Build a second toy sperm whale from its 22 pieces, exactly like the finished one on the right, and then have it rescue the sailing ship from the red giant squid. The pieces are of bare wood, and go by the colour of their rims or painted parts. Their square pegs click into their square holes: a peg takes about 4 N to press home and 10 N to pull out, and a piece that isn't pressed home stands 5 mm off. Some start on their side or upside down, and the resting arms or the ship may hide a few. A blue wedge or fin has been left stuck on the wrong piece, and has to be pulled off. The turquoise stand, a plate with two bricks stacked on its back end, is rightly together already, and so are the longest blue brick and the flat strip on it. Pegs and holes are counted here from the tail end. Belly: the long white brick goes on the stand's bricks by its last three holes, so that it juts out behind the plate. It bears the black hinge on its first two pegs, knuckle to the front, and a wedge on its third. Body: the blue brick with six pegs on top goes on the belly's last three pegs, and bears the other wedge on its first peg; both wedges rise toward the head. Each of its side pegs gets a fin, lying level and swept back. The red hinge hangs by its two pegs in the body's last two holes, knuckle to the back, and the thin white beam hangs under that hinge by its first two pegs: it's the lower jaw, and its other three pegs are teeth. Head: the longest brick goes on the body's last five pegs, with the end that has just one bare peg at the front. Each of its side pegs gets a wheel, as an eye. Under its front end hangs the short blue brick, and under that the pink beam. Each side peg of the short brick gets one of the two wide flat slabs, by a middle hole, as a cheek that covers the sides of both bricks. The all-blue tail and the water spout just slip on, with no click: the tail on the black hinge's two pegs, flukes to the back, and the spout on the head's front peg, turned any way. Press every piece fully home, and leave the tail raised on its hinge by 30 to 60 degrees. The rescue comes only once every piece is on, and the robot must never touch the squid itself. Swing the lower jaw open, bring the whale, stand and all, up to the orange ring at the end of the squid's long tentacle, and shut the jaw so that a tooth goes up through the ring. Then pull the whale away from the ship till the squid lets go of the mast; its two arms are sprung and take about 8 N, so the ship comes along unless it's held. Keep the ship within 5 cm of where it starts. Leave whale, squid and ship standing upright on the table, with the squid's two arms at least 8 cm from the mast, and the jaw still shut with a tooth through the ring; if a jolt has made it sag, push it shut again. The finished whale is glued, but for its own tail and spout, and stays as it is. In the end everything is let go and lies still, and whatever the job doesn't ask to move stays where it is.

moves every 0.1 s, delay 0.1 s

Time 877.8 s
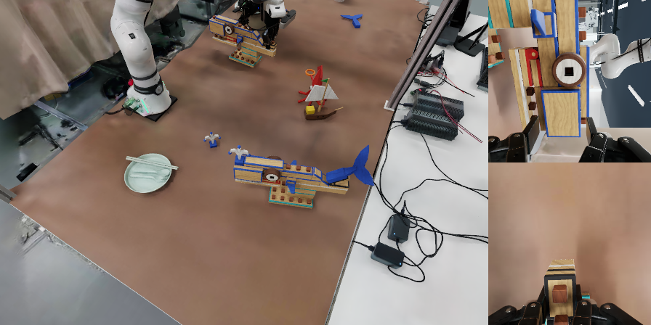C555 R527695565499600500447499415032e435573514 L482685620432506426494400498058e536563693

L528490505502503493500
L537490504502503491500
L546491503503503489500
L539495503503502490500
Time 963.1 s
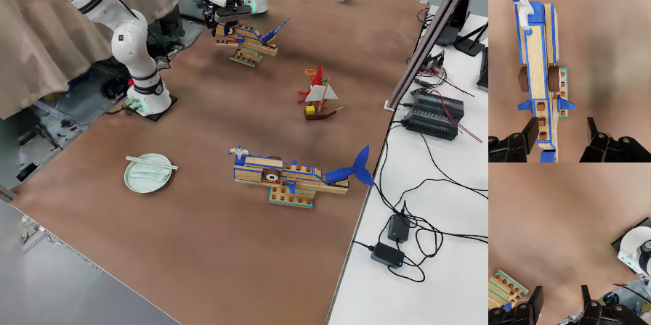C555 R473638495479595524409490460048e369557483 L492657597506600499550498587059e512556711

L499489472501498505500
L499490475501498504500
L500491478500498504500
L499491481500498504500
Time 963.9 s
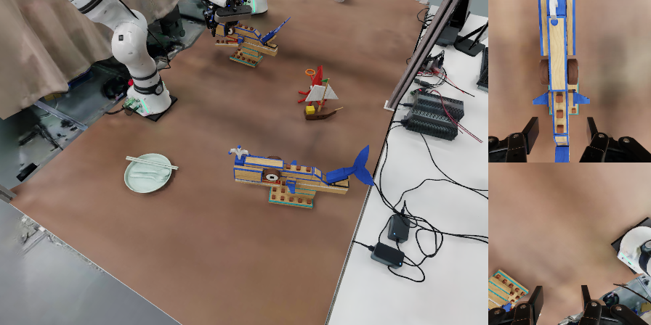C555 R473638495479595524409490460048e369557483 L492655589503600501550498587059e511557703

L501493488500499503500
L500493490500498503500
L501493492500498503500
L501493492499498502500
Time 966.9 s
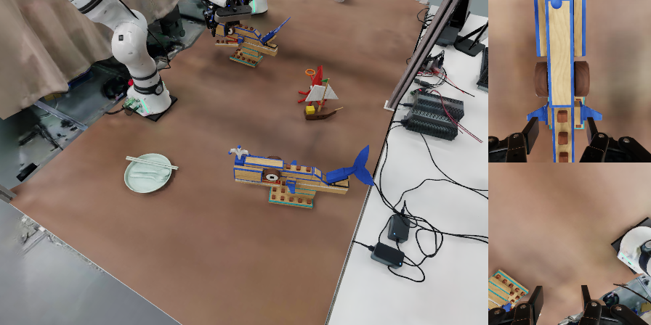C555 R473638495479595524409490460048e369557483 L491676588500600501550499587059e510559695

L497518501
L497517501
L497516500
L497515500
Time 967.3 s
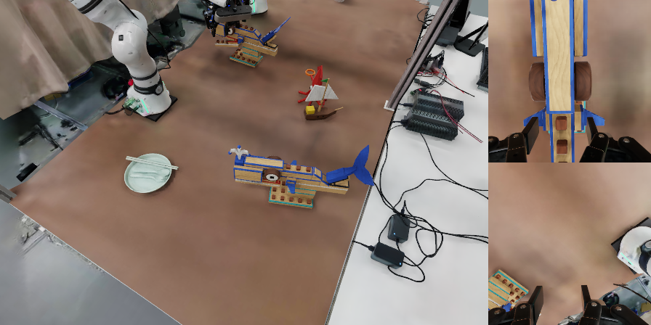C555 R473638495479595524409490460048e369557483 L491679588500600501550499587059e510560693

L497515500
L497514500
L497512501
L497511501
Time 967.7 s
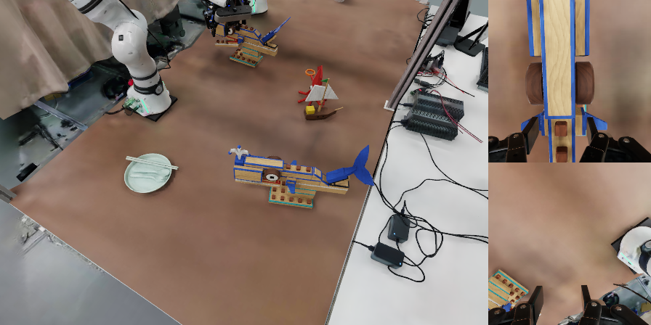C555 R473638495479595524409490460048e369557483 L490683588500600501550499587059e510560692

L497509501
L497507501
L497505501
L497504500
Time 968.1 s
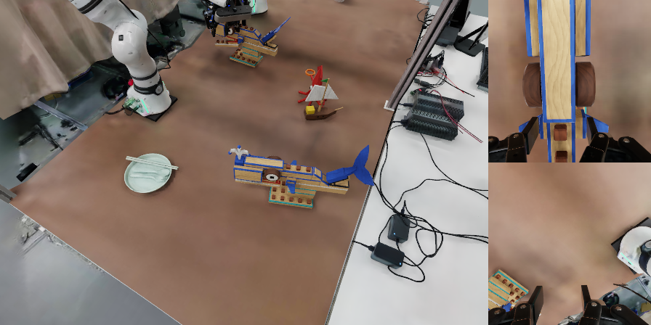C555 R473638495479595524409490460048e369557483 L490684588500600501550499587059e510561691

L497504500
L498504501
L500503501
L502501501
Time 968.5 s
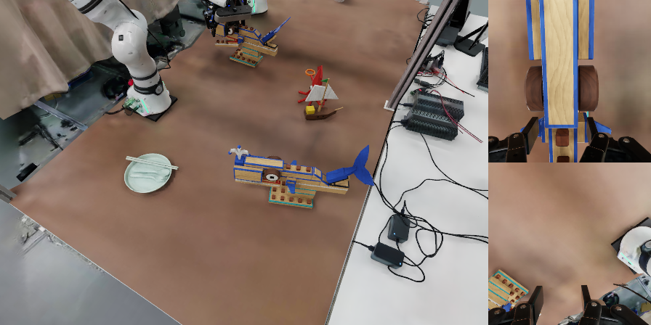C555 R473638495479595524409490460048e369557483 L489685588500600500549500587059e510561691

L503499500
L503498500
L502498500
hold
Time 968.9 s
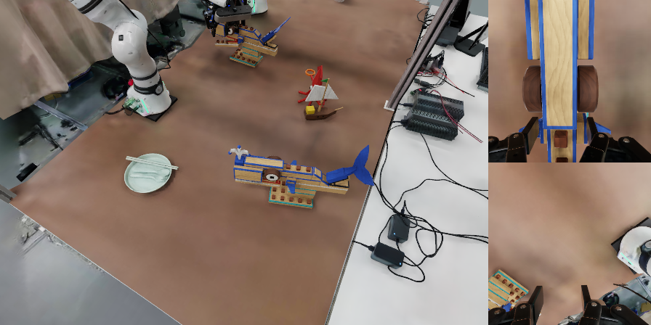C555 R473638495479595524409490460048e369557483 L490685588500600500549500587059e510561691

hold
hold
hold
hold
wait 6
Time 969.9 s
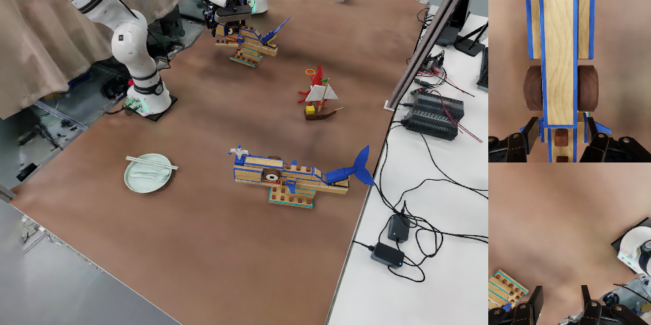C555 R473638495479595524409490460048e369557483 L490685588500600499549501587059e510561691

hold
hold
R512509506497497496460 L501501501501500500460
R523517511494495492460 L501501501501500500460
R531524516491493489460 L501501501501500500460
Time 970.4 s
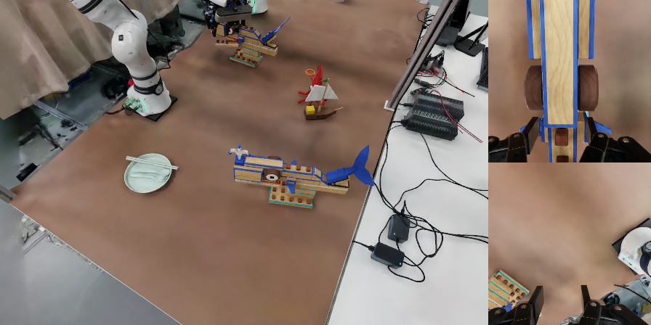C555 R475639496481596522409492459031e370557484 L490685588500600499549501587043e510560691

R533530520490491488470 L501501501501500500460
R533532521489490488486 L501501501501500500467
R530530519490491488493 L501501501501500500467
R525529518491492488500 L503486500501498500467
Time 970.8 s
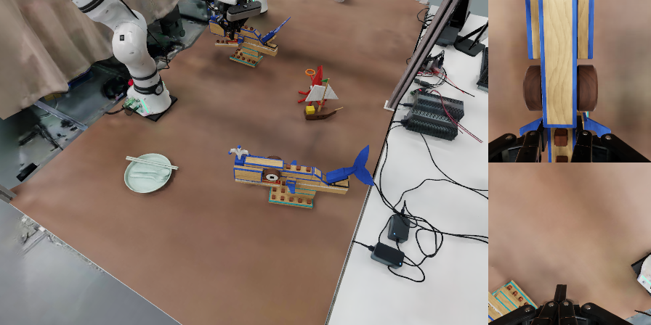C555 R487648503493599510413499450000e373556485 L490685588500600500549501587033e510560692

R521527516491492488500 L506471500501496500490
R517526515491493488500 L508456500501494500490
R511520511493495491500 L507455498499494500490
R512520511493495491500 L509444492497491500490
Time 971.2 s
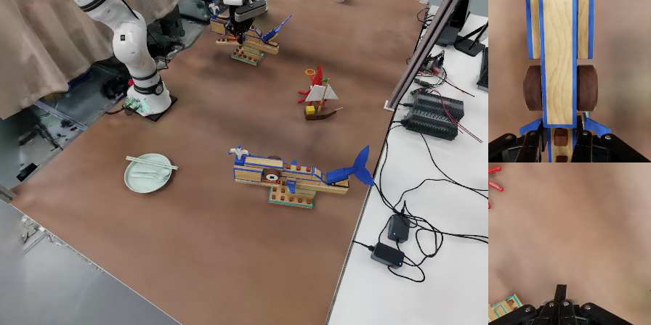C555 R493655508504600501418504443000e376556487 L492680591501600503545497589033e511560694

R515521511493494490500 L511439489496488501490
R519524513492493488500 L515435489496484501490
R514521512493495491500 L513443488496487501490
R515522513493495491500 L513443489496486501490
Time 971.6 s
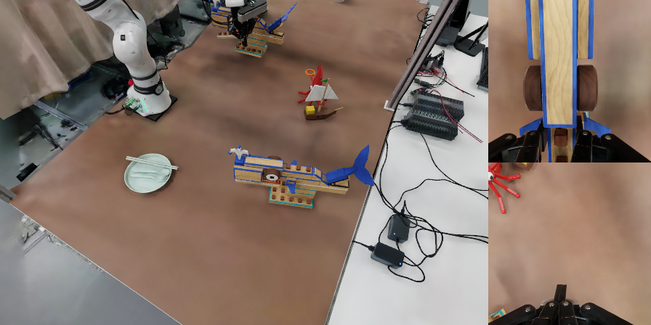C555 R498661511514599494422507437000e379555488 L497668590501600503534497594033e512558699

R519522513493494490500 L513442489497485501490
R523524514492493489500 L514439489497483501490
R518521511494495491500 L510446488496487501490
R518522511494495491500 L511443488496487501490
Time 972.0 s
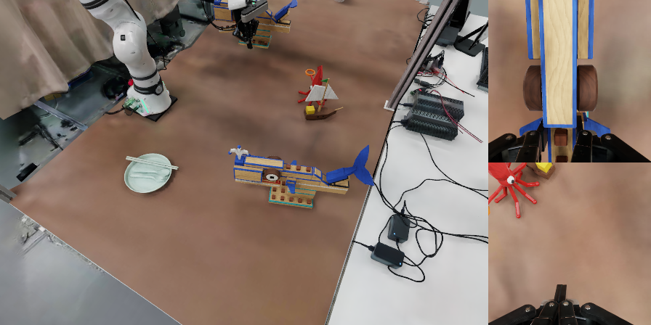C555 R504667517525596488428510431000e384555491 L502658590501600503521497598033e513557703

R521522509493495490500 L512442489496486501490
R524524510492494489500 L514437489497484501490
R519521508494495491500 L512445489496487501490
R519522509495495492500 L513443488496486501490
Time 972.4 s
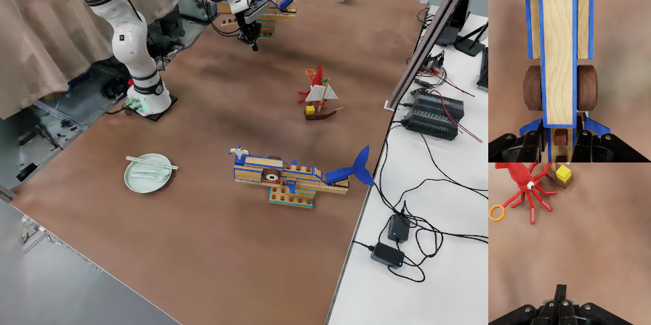C555 R510673521535592483434511426000e391555494 L507647590501600503507497600033e514556705

R522521509494495491500 L513442489496485501490
R526522511493494489500 L515438489496484501490
R523518511495495491500 L511445489496487501490
R524516513495495492500 L512443488496487501490
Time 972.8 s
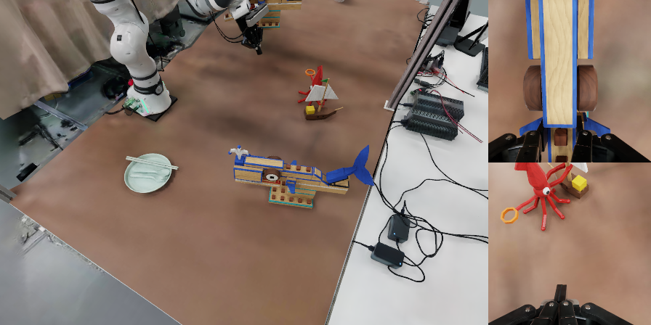C555 R515678523545587478440512421000e399555496 L512637589501600503494497600033e514556707

R527512514495494491500 L513441489496486500490
R531510515494493489500 L515437489496484500490
R525508512495495492500 L512445488496487500490
R528513513493495491500 L516454488496484500490
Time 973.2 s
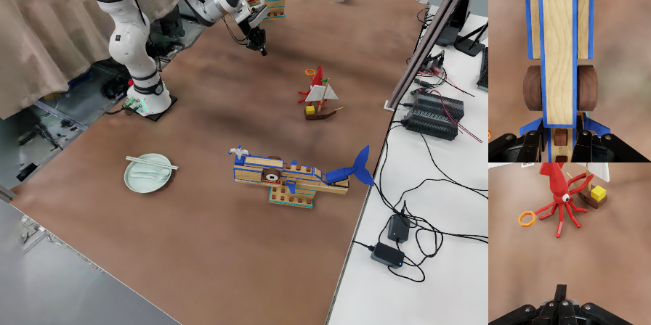C555 R522682528556580477448512415000e409557496 L517625589500600503479497598033e515556707

R533516516491493488500 L520464487496481500490
R530515515492494489500 L518473488497483500490
R530523518492494490500 L519477487497483500490
R530528520492493489500 L519480486497483500490
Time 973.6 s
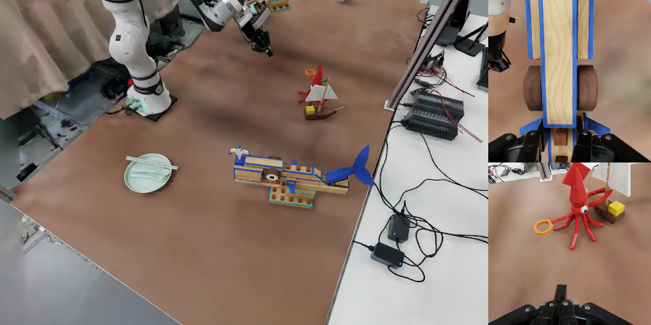C555 R530687532567570475456510411000e420561498 L523622589500600503462497592033e516556707

R531531520491493488500 L519481485496483500490
R531535522491493488500 L520481484496482499490
R532537522491492488500 L521482483496481499490
R532536521491492489500 L521482482497482499490
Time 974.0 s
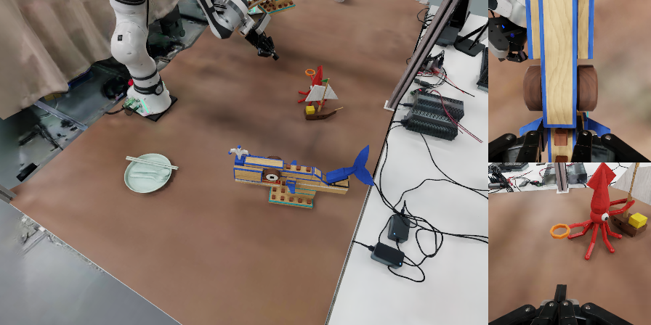C555 R537695538577559474464507407000e431567501 L528621590500600503448498585033e517556707

R532537520491492488500 L522482482497482499490
R532537519491493488500 L523482481497481499490
R532536518491493488500 L522482482497481499490
R523526512494495492500 L525488482497479499490
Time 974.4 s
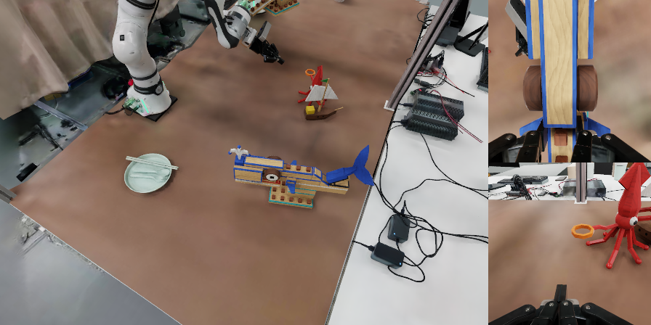C555 R545705544585547477473502404000e443577505 L535622589500600503432498574033e518556706

R515515506496497495500 L529494482497476499490
R508504501 L528507483496478499490
R505495498e503501493 L526518481496480499490
R502493497e501498492 L523527481495482499490
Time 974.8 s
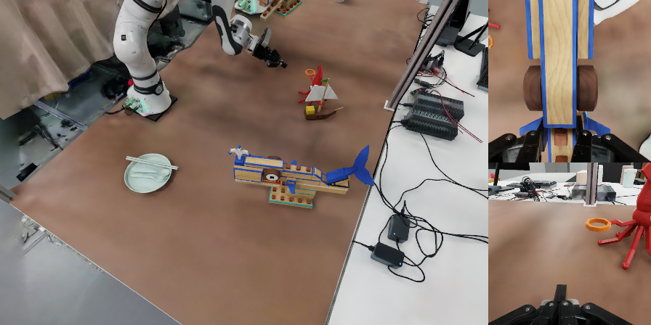C555 R549710547588543478475500403000e449583508 L544627588499600504416497555033e519557703

R501494496 L515521483495487499490
R499497495 L514522484495487499490
R498499495 L514522485495486499490
R497500496 L517525485495485499490
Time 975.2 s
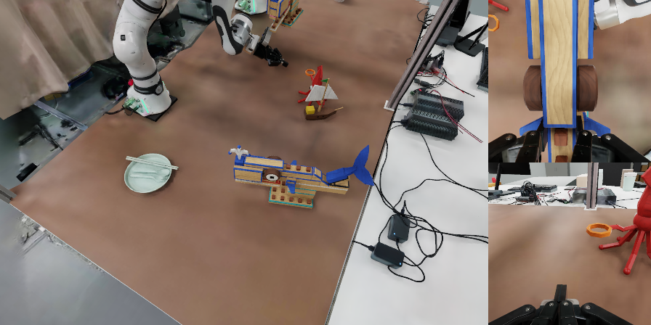C555 R550709546588542478475501403000e450583507 L549639587499600504410498543033e520558701

R496500498 L514518486495488499490
R496500499 L516520485495487499490
R498500500e502501492 L517522485495486499490
Re503501491 L518526484495484499490
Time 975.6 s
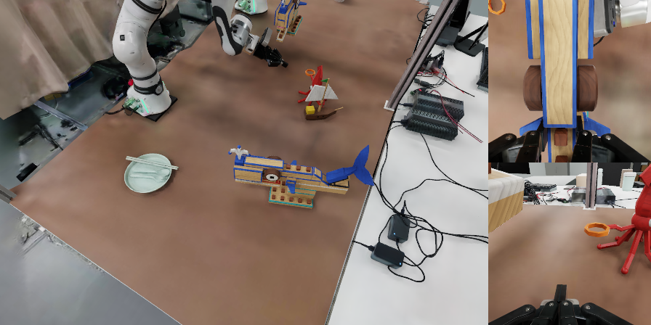C555 R549709546588542478475500403000e450583506 L553649587500600504405498532033e521558699

L515519484495488499490
R501502499 L516521484495487499490
R501503499 L516522483495486499490
R500503501 L518526483495484499490
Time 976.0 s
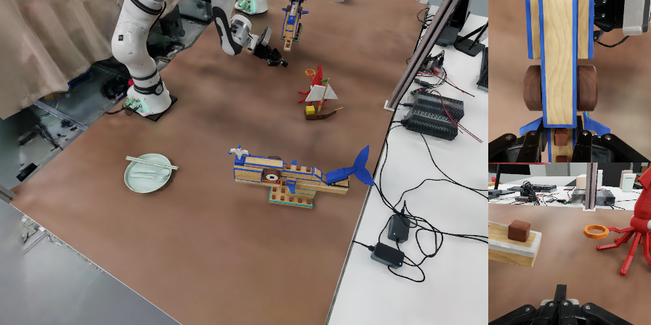C555 R549708545588542477475500403000e450583504 L559661587500600504402499518033e523560694

R500502502 L515519484495487500490
R501501502 L516521484495487500490
Re504503493 L517522483495486500490
Re504503492 L517524483495485500490
